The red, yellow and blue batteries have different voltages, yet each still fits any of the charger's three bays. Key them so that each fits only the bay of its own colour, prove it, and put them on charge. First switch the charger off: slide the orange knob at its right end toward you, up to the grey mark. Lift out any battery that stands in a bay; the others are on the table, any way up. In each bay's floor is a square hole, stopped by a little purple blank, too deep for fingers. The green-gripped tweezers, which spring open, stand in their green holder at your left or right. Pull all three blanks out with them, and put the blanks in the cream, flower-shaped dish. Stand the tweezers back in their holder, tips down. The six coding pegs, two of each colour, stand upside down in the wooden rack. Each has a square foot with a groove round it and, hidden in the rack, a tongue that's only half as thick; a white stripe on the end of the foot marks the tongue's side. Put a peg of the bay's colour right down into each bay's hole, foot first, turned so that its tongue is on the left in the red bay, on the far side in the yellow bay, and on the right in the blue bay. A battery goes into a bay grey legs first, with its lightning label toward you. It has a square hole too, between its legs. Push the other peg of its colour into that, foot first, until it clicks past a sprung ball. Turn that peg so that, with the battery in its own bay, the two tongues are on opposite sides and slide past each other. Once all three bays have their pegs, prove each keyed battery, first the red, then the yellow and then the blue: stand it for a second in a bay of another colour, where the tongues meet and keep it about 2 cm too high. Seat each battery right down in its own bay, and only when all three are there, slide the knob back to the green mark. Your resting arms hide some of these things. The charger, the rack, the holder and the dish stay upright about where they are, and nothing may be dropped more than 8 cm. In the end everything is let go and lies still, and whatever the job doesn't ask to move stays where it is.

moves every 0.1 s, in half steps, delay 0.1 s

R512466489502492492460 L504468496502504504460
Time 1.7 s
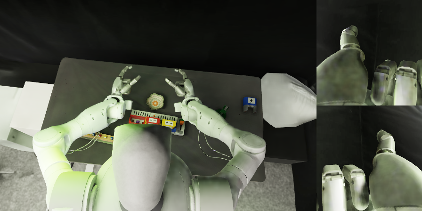C569 R519760387415499553454450426093e592718288 L476757389585490552460550576095e399721293

R521434479505486484460 L510438490502508508460
R546430462511474467475 L513440483507514518472
R562440443514462453490 L521452477509520524487
R573452441516460451500 L515460473511524528500
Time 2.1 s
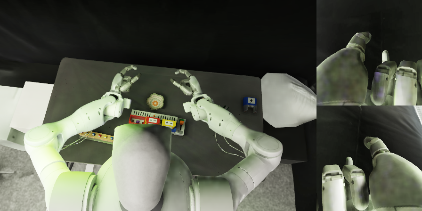C569 R525748380409514538460463416043e601707283 L479746386590497543462544582042e394714293

R569462437514460451500 L509466472511526530500
R571484437514460449500 L493480470511530534500
R569502437514458449500 L479492467514534535500
R569524437514458451500 L456508466516536539500e467464475
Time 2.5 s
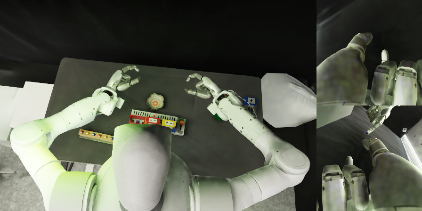C569 R538742367411543515476483404041e611695271 L480740380596513526471530591039e389704293

R569544437516458451500 L442522465516538545500
R567554437516458449500 L432532465516540547500
R567558435514458449500 L428534463518542547500
R538532464507478474500 L426534461518542547500
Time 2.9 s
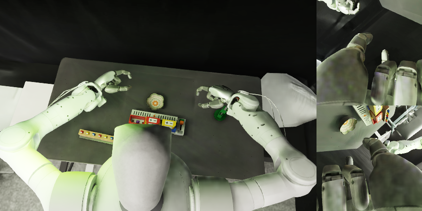C569 R555753351437577493511500401041e614691263 L467746371588548497498509600039e382695287

R510506494 L426534461518544547500
R500500500 L428534461518544547500
L428534461518542547500
L459518480509522526500
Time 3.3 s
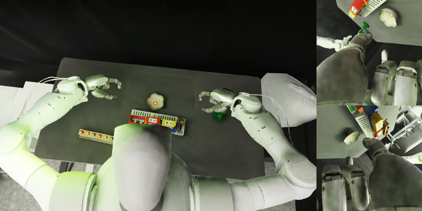C569 R558755348442581491516501401041e615691262 L451754362560578481530500595039e380690284

L492502498
hold
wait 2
R481510469500492500500
R459522438500486500500
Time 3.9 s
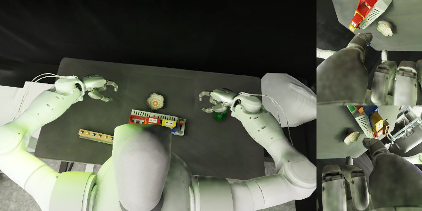C569 R557755347443581490517501402041e615691261 L448755360554582480535500594039e379688284

R455526430500484500500
R457524430500484500500
R457524430498486500500
R457524430498486500500
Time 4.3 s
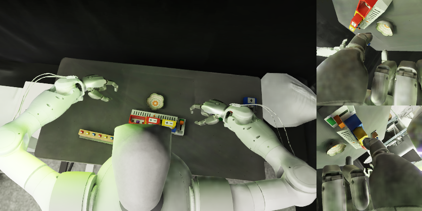C569 R548760334444581484528501404041e616691257 L448755360554582480535500594039e379688284

R476514461500492500500
R496504492
hold
hold
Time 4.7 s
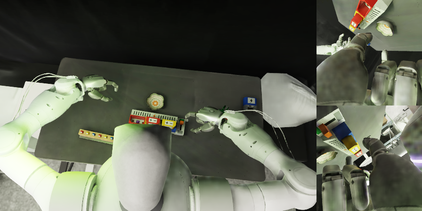C569 R543763325445581480534500406041e616692255 L448755360554582480535500594039e379688284

R487520519500524496500
R474540537502548492500
R468544537502552492500
R468544535500552492500
R475552525500538494500
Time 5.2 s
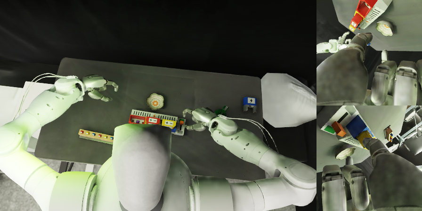C569 R538770331446584498505501400041e616693258 L448755360554582480535500594039e379688284

R483560515500522496500
R492536506500510498500
R496508500
hold
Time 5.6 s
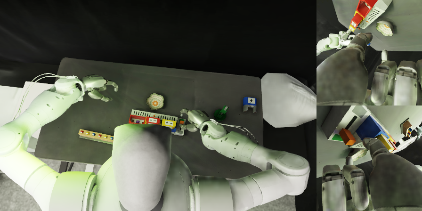C569 R535780335449586508485501401041e613697266 L448755360554582480535500594039e379688284

hold
R500514500
R498530500498500498500
R498534498
R498530498
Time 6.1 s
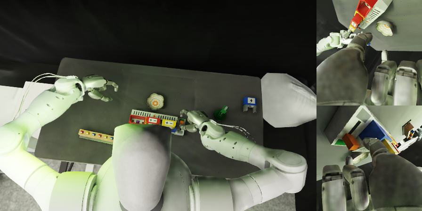C569 R535784335450586508484500401041e612699268 L448755360554582480535500594039e379688284

R498516498500500500469
R498504500500500500469
R500500500500500500492
hold
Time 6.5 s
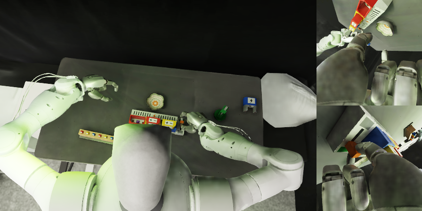C569 R534787335450586508484500401012e611700269 L448755360554582480535500594039e379688284

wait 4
R500500490
R497500480
R497500478
R497500476
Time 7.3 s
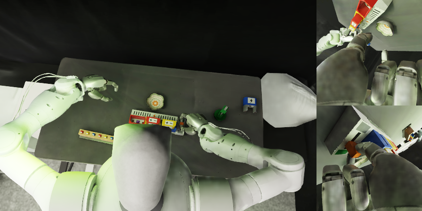C569 R534787332450586508484500401012e612700268 L448755360554582480535500594039e379688284

R497500476
R497500478
R497500488
hold
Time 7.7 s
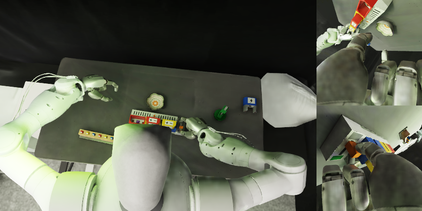C569 R533787328450586508484500401012e612699266 L448755360554582480535500594039e379688284

hold
hold
R500500500500500500525
R500500500500500500525
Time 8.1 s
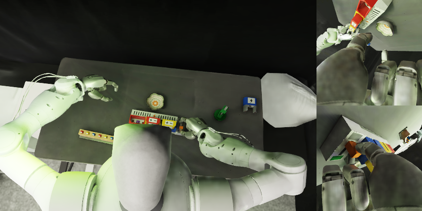C569 R533787328450586508484500401017e612699266 L448755360554582480535500594039e379688284

R500500498500500500512
hold
hold
hold
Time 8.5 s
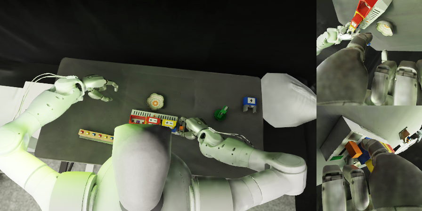C569 R533787327450586508484500401032e612699266 L448755360554582480535500594039e379688284

hold
L537506476502496502517
L574514455502490504517
R500460500 L582516450502490506509
R500420500 L580516450500490506500
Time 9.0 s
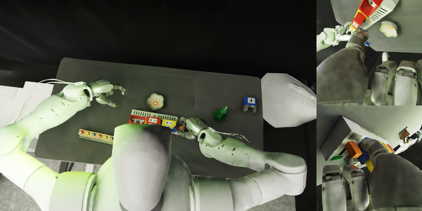C569 R533787327450586508484500401032e612699266 L457756355553583482532500595053e378688282

R535418530502488504500 L582518448500488504500
R569426557500476508500 L584518448502488504500
R577426565500474508500 L582516448502490506500
R575426565502472508500 L582516448500490506500
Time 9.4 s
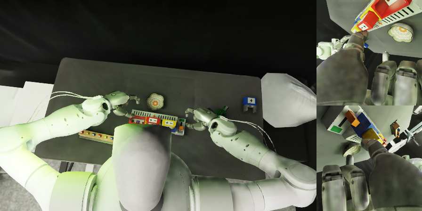C569 R542768335446584501497499400032e616693258 L477761343551585488523500597054e381690286

R573426563500472508500 L570530461500494504500
R573426563500472508500 L559542473502496502500
R540458536500484504500 L531526485
R504490508 L508506496
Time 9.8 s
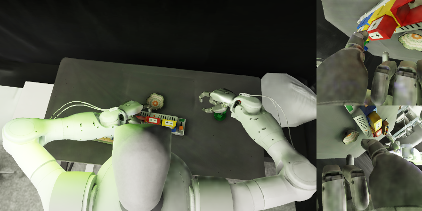C569 R558754348442581491516500401032e615691261 L491767335549587491518500598054e388693294

hold
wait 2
L514516497
L526532495
L528540493
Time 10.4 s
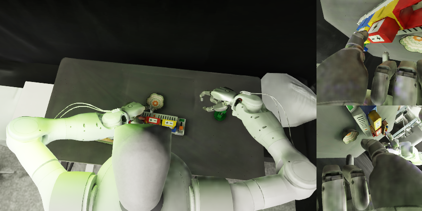C569 R558753348442581490517500401032e615691261 L493770335549587492518500598054e390695296

L526544493
L514526495500500500460
L504506498500500500460
L500500502502500500472
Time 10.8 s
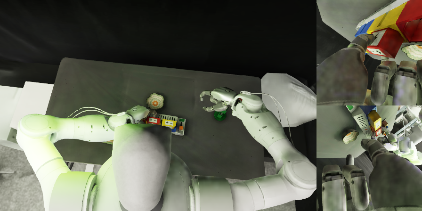C569 R558753348442581490517500401032e615691261 L497776334549587491518500598030e395698299

L500500502502500500473
L500500502500500500473
hold
hold
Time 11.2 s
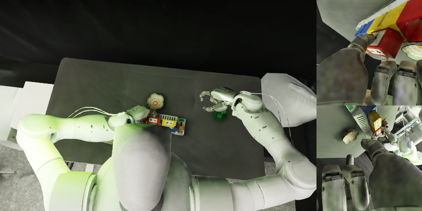C569 R558753348442581490517500401032e615691261 L497776334549587491518500598030e395698299

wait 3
L500474502
L500448500
L498440502
L498440502
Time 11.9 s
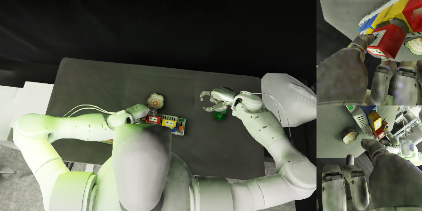C569 R558753348442581490517500401032e615691261 L497769334549587491518500598030e392695297

L452464512e465464470
L405488522500498500490e441470445
L389494525
L389494525500496500490
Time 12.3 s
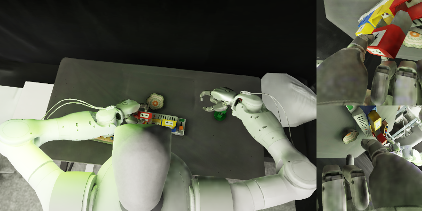C569 R558753348442581490517500401032e615691261 L484763336549587491518500598030e384689289

L389494525
L391496525502496500490
L399514527500494500490
L407532528
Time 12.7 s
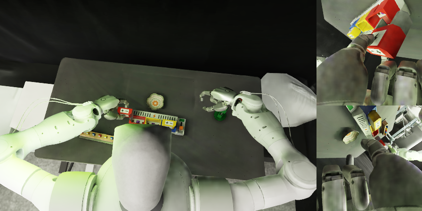C569 R558753348442581490517500401032e615691261 L461763342549587493515500599030e374688276

L425552525500496500490
L439568525
L463568516500498500490
L484562507
